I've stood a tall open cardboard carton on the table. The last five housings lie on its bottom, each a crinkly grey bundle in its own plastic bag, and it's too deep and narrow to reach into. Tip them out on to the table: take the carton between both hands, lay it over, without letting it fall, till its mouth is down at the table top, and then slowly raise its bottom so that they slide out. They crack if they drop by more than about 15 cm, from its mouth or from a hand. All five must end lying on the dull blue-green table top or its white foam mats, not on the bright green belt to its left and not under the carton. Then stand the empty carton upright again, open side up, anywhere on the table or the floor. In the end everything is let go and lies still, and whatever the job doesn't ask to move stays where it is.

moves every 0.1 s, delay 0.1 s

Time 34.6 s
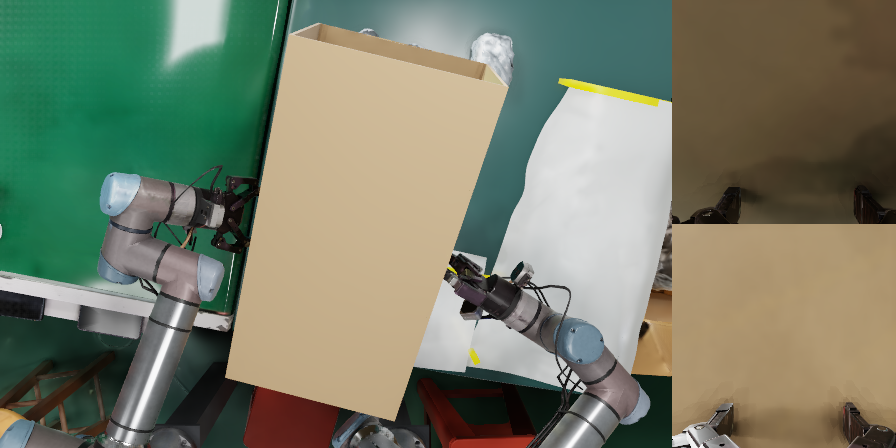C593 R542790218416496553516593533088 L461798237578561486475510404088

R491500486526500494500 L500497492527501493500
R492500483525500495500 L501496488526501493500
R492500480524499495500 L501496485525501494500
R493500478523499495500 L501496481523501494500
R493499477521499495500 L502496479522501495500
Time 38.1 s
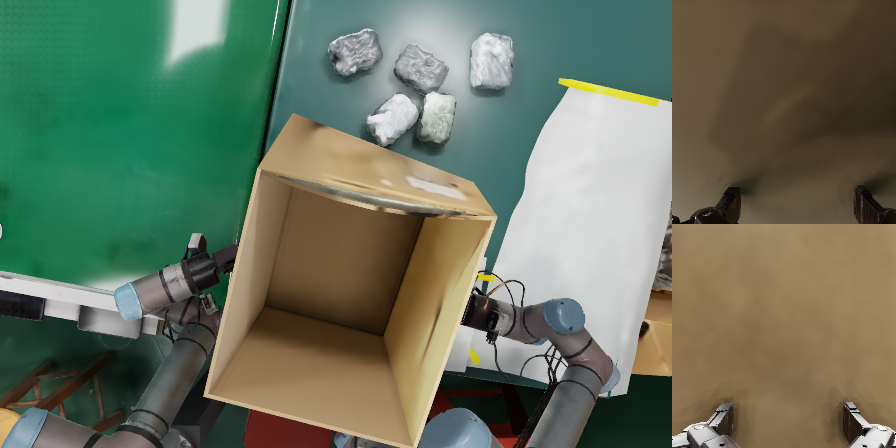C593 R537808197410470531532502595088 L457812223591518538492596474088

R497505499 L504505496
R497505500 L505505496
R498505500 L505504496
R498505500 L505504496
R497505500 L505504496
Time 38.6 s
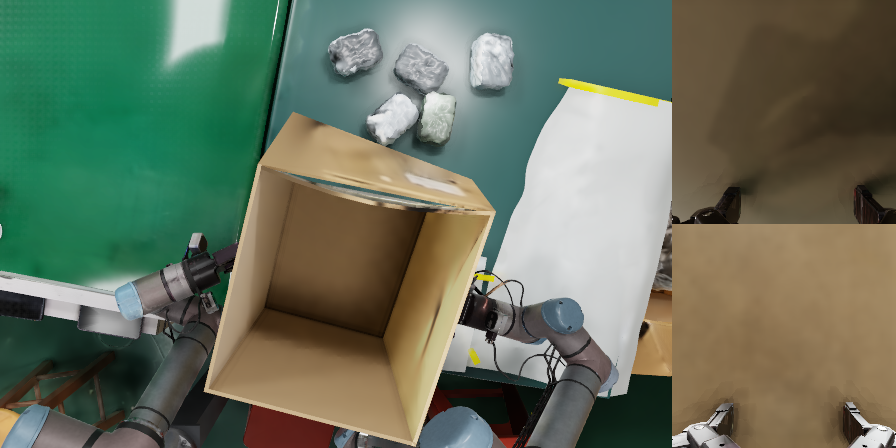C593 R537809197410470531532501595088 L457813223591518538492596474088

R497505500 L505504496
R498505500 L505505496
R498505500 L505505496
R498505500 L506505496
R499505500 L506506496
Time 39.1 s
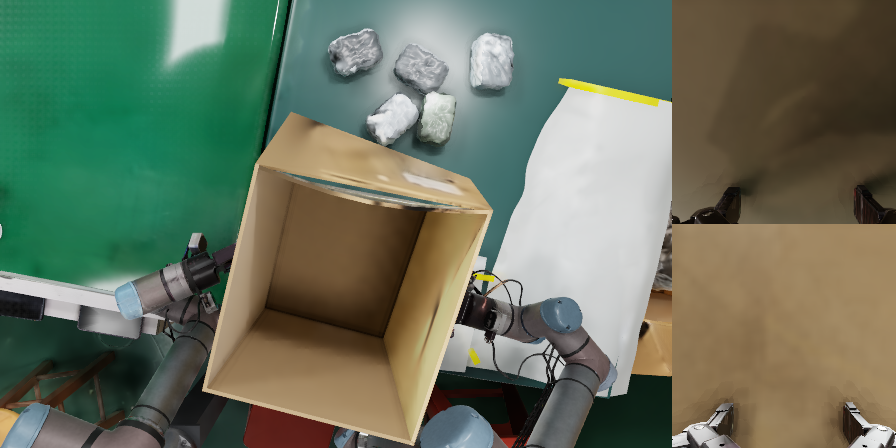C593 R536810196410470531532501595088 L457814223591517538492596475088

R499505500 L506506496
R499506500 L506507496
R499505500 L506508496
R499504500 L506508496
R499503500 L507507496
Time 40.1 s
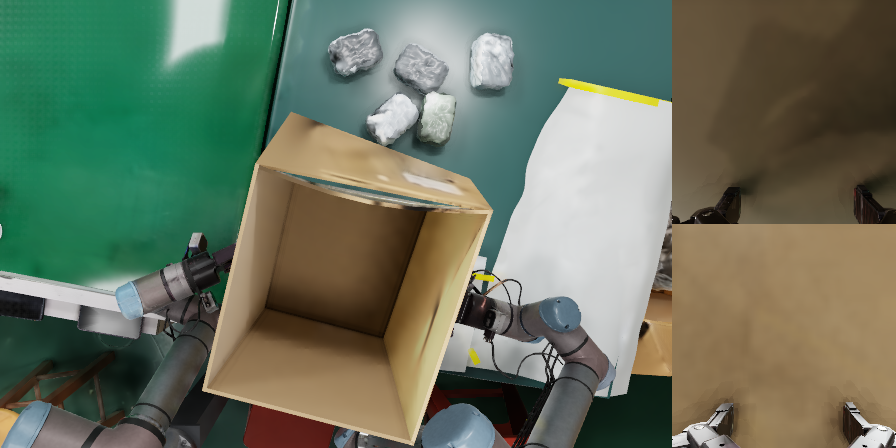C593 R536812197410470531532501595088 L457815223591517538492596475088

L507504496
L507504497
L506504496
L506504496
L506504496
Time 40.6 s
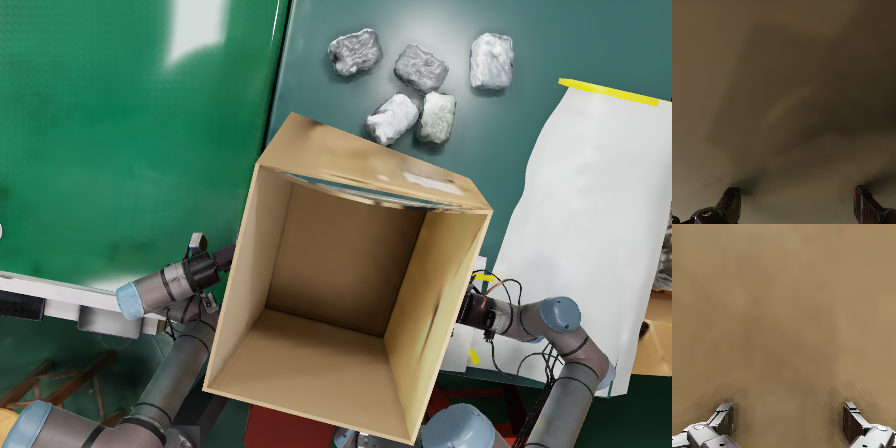C593 R536812196410470531532501595088 L457815223591517538492596475088

L506504496
L506503496
L506503496
L506503496
L506503496
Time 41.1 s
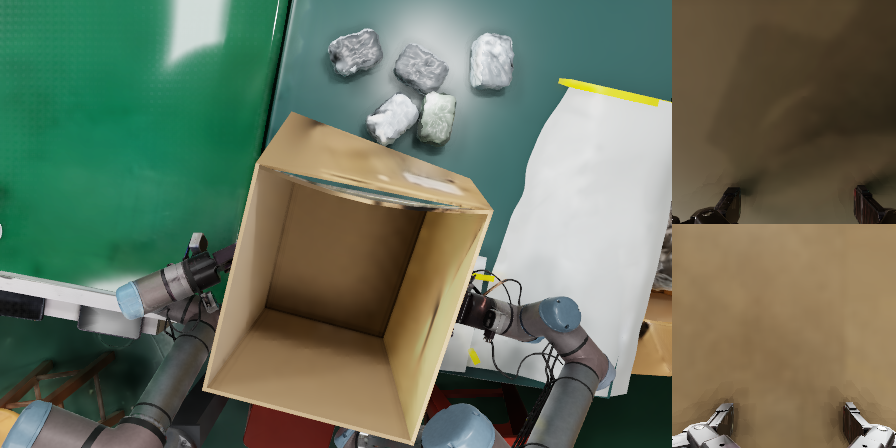C593 R536812197410470531532501595088 L457815223591517538492596475088

L506503496
R501501499 L504503497500500500500
R503501499 L502503497
R507500498 L498502498500499500500
R511500497 L494502499500498500500
R515498496 L489500501
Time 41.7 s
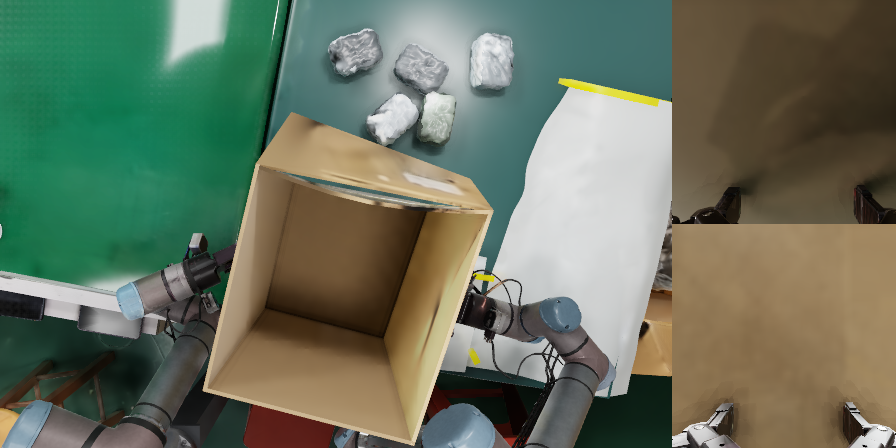C593 R537812196410470531532502595088 L457816223591517538492597475088

R518496496 L485497503500497500500
R516496496 L485496504500497500500
R516494496 L484492503500496500500
R516492496 L483490504500496500500
R516488496 L483487504500496500500
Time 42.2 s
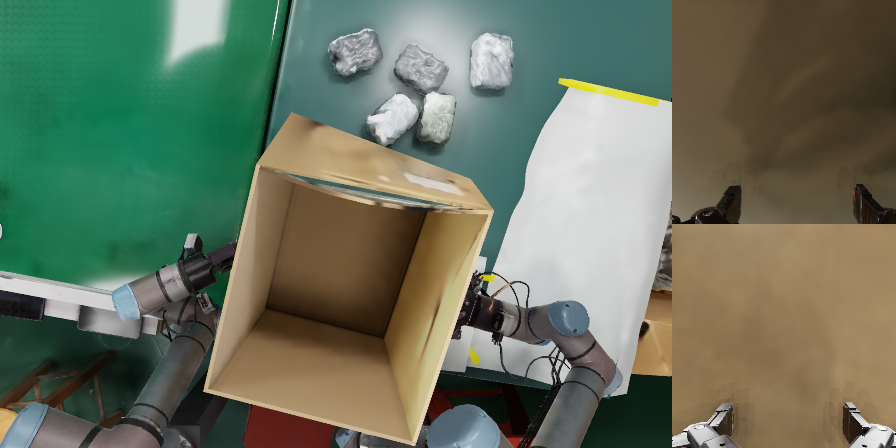C593 R541811195410470531532502595088 L453815224590517541493596475088

R516485496 L483484504500496500500
R515482496 L485482503500497500500
R513480497 L487480502
R510481497 L490481501
R508482498 L493482501
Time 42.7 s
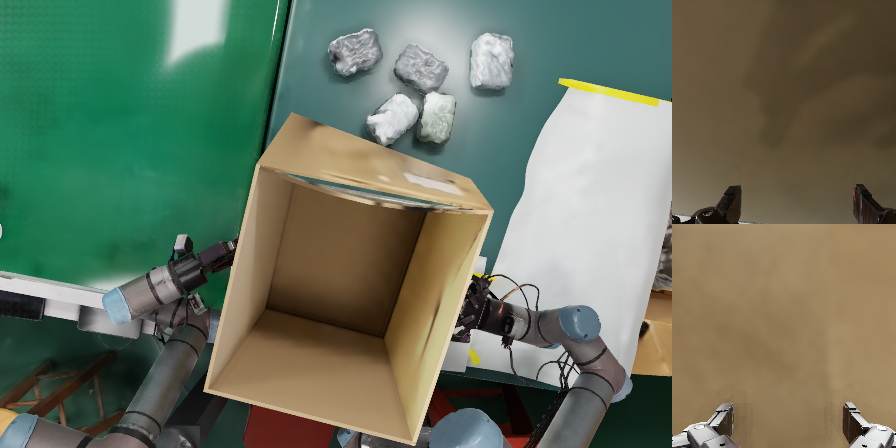C593 R545806194410470531532502595088 L449810225588518544494596474088

R505487499 L495486500
R504491499 L497490500
R502495499 L498493500
R502497499 L498495500
R501498499 L499497500
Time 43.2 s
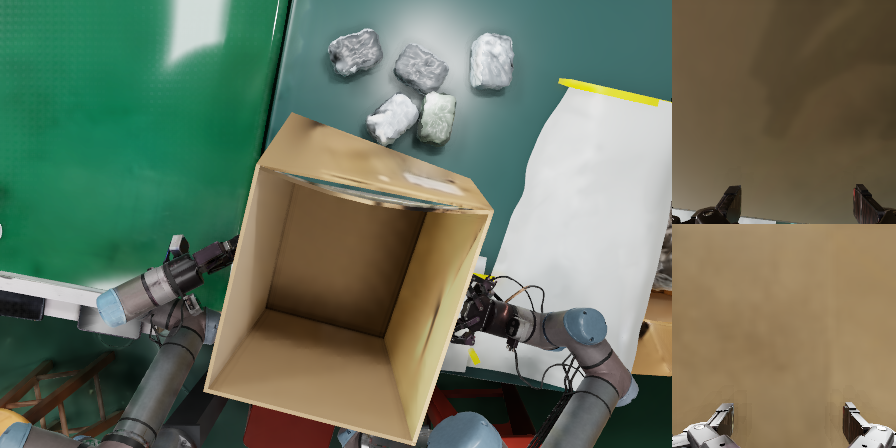C593 R546803194410470531532502595088 L448808225588518544494596474088

R501498499 L499497500
L499498500
hold
hold
hold
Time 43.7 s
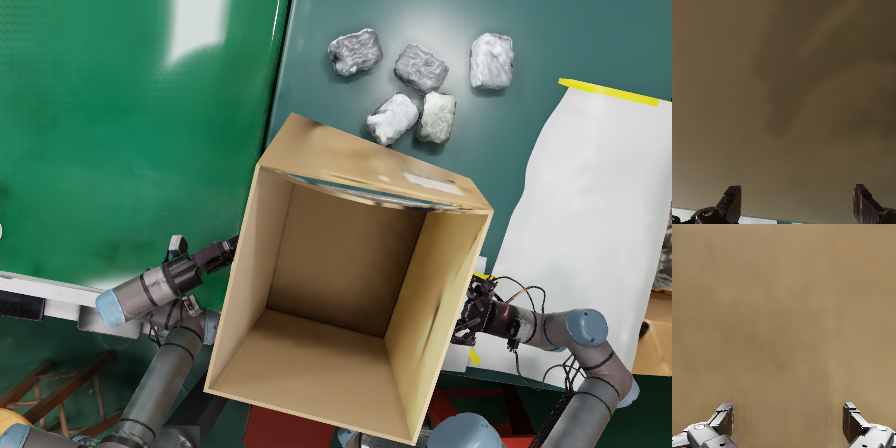C593 R547803194410470531532502595088 L448807225588517544494596474088

hold
hold
hold
hold
hold
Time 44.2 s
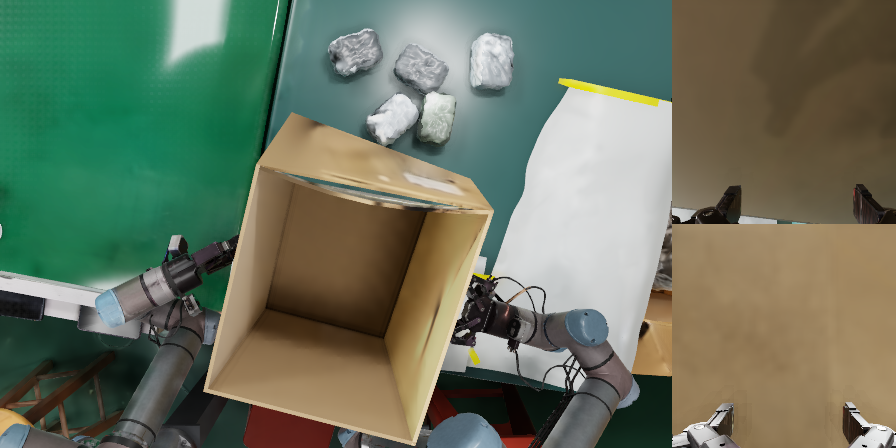C593 R547803194410470531532501595088 L448807225588517544494596474088

hold
hold
hold
hold
hold
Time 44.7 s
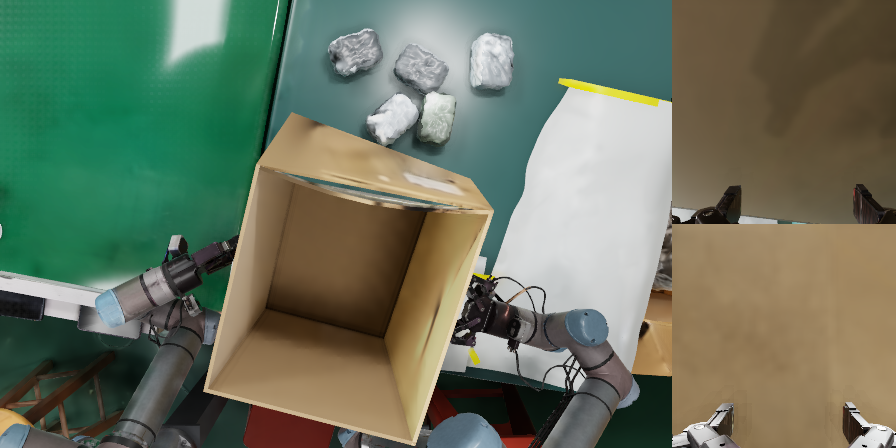C593 R547803194410470531532501595088 L448807225588517544494596474088

done
